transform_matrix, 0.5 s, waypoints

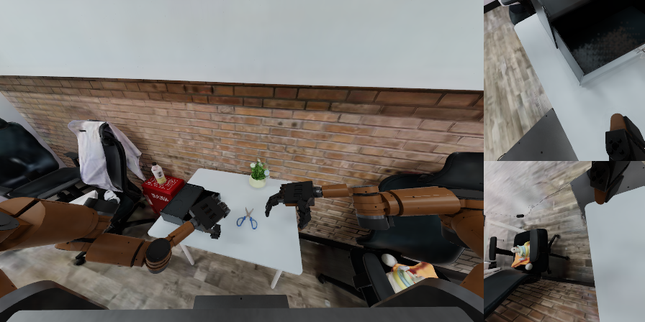R 458 -236 155, -39 -19 -90, -80 -42 43, 131, tips -94 -51 164, -165 -191 132, -143 -215 126, -37 -90 44, -19 -109 35. L 509 129 44, 4 12 -99, 100 -6 4, 76, tips -96 70 153, -122 148 154, -97 166 151, -37 90 42, -19 109 35. Base. Camera 91 0 743, 82 -1 -57, -1 -100 0
right matrix: 0.460 -0.798 -0.390 0.458 -0.888 -0.421 -0.185 -0.236 -0.017 0.432 -0.902 0.155; gripper: 0.131; thumb: -0.094 -0.051 0.164; index: -0.165 -0.191 0.132; middle: -0.143 -0.215 0.126; ring: -0.037 -0.090 0.044; little: -0.019 -0.109 0.035
left matrix: 0.052 0.998 0.045 0.509 0.991 -0.057 0.119 0.129 0.121 0.038 -0.992 0.044; gripper: 0.076; thumb: -0.096 0.070 0.153; index: -0.122 0.148 0.154; middle: -0.097 0.166 0.151; ring: -0.037 0.090 0.042; little: -0.019 0.109 0.035
base: 0.000 0.000 0.000

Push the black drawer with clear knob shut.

right matrix: 0.460 -0.798 -0.390 0.458 -0.888 -0.421 -0.185 -0.236 -0.016 0.432 -0.902 0.155; thumb: -0.094 -0.052 0.164; index: -0.165 -0.191 0.133; middle: -0.144 -0.215 0.126; ring: -0.037 -0.090 0.043; little: -0.019 -0.109 0.034
left matrix: 0.030 0.999 0.035 0.511 0.990 -0.034 0.133 0.154 0.134 0.031 -0.990 0.043; gripper: 0.075; thumb: -0.095 0.070 0.152; index: -0.122 0.149 0.154; middle: -0.097 0.167 0.151; ring: -0.037 0.090 0.043; little: -0.018 0.109 0.035
